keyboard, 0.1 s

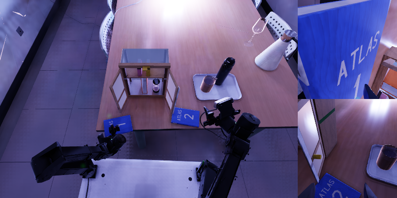R 275 672 350, -32 34 89, 94 0 34, 53. L -206 951 339, 0 60 80, -13 -79 60, 55. Camera 962, -2 86 51, 100 2 0

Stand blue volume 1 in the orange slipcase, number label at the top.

L> r7 w2
